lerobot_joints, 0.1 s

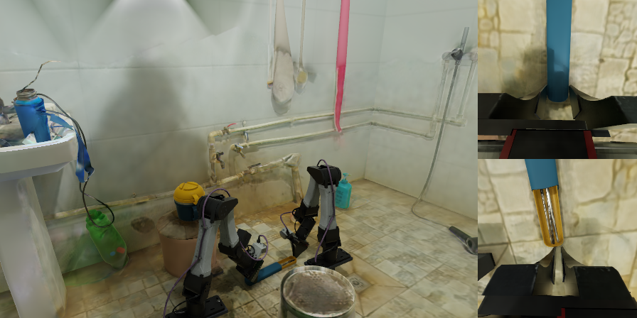R joints -10 100 26 -21 -34 -101, 186 -277 23, 3 56 -83, 100 -3 1, 9. L joints -59 112 33 27 15 18, 149 -8 24, 8 -65 -76, -99 -13 0, 48. Camera -817 584 958, 83 -45 -32, -48 -88 0
{"right_j1.pos": -10.4, "right_j2.pos": 100.3, "right_j3.pos": 26.1, "right_j4.pos": -20.9, "right_j5.pos": -34.2, "right_j6.pos": -100.6, "right_grip.pos": 11, "left_j1.pos": -59.4, "left_j2.pos": 111.9, "left_j3.pos": 33.3, "left_j4.pos": 26.8, "left_j5.pos": 15.3, "left_j6.pos": 17.9, "left_grip.pos": 55}

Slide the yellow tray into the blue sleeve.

{"right_j1.pos": 3.7, "right_j2.pos": 96.3, "right_j3.pos": 20.1, "right_j4.pos": -8.1, "right_j5.pos": -34.5, "right_j6.pos": -79.8, "right_grip.pos": 10, "left_j1.pos": -59.4, "left_j2.pos": 111.9, "left_j3.pos": 33.3, "left_j4.pos": 26.8, "left_j5.pos": 15.3, "left_j6.pos": 17.9, "left_grip.pos": 4}
